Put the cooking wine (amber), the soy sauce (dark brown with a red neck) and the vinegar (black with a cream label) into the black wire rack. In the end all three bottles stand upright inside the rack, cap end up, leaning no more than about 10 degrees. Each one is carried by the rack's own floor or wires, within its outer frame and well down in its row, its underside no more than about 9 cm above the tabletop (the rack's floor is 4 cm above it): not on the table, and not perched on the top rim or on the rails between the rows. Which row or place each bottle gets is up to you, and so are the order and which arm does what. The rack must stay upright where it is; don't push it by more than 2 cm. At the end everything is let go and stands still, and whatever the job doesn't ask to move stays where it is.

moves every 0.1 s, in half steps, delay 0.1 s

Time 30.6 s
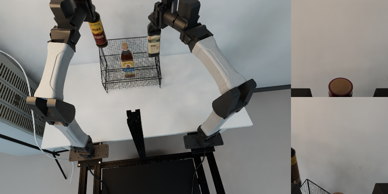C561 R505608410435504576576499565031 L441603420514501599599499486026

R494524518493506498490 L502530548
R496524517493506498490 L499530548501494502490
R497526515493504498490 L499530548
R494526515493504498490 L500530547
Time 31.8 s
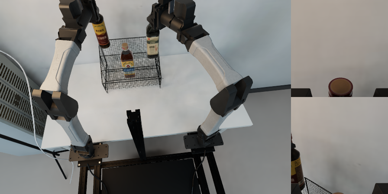C561 R504612413438507578578500563031 L442610427512504599599500488026

L498478491507500499490
L498470491509500498490
L498468491510500499490
L498468491510500499490
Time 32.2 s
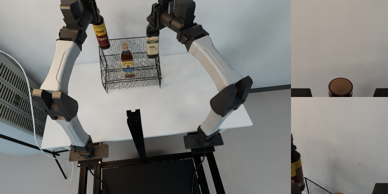C561 R504612413438507578578500563031 L442611427512505599599500488026

L498472494509500498490
L499480498507500499490
R500510503 L502502514507500499490
R496524508503500503490 L505520530506500498490
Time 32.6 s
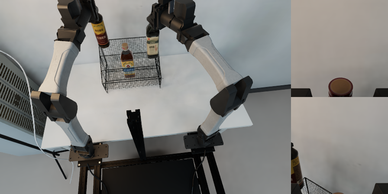C561 R504612413438507578578500563031 L442608426512502599599500488026

R494540515 L505536540506500498490
R493552519503502503490 L506546547506500498490
R496554520 L505556549509500498490
R498544520507502505490 L503564547509500498490
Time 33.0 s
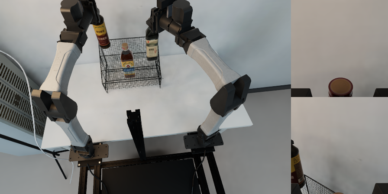C561 R503620414438510578578501562031 L442612428512501599599500488026

R498544520511502507490 L502582540507500496490
R500548518511500507490 L502590530507500496490
R503532513510500505490 L501562523509500498490
R504536507511502507490 L500550513512500498490
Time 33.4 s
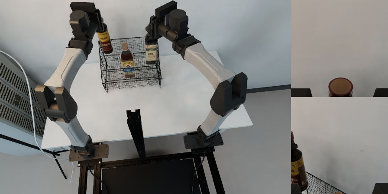C561 R502628416438509578578501562031 L443628431512503599599500488026

R504540505512502508490 L499534508517500496490
R504536505512502508490 L499518508520500496490
R508544501508502504490 L500532506515500496490
R508540501510500505490 L498538504513500497490
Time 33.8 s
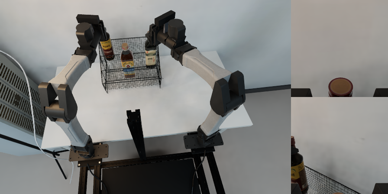C561 R502638417438509578578502562031 L443640431512504599599500488026

R508526504511500507490 L500522506516500497490
R508534501510502505490 L498534507515500496490
R506540500508502504490 L499544508513500497490
R506534500508500504490 L501536510513500497490
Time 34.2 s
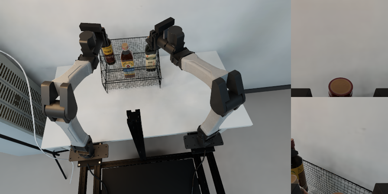C561 R502645416438508578578502562031 L442649430512503599599500488026

R508538504505502503490 L500546513510500497490
R507534505 L500552516507500496490
R507528505 L501548517506500498490
R507534505503502500490 L500556518
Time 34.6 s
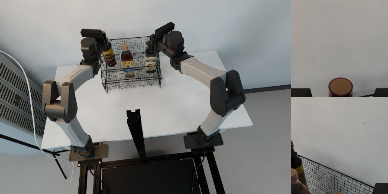C561 R503649416438507578578501562031 L442653429512499599599500488026

R505542506 L500562518499500498490
R505540506 L501556517
R507544505499500498490 L501558517496500498490
R507544505 L500556516
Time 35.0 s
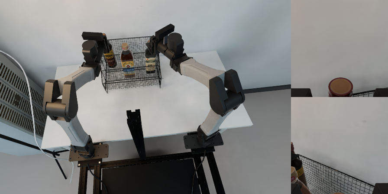C561 R502651416438506578578501562031 L442657429512499599599500488026

R508542504 L500556516496500498490
R505538503 L500552516
R505538503499502498490 L501556517
R504536502 L500556516494500500490
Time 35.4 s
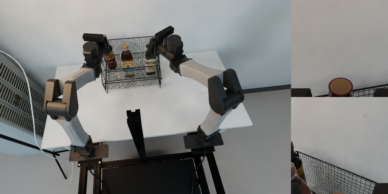C561 R502654416438507578578501562031 L442659429512500599599500488026

R507538502 L500560516
R510536502 L502558514493500498490
R508534504 L500554516
R508530504 L500548516
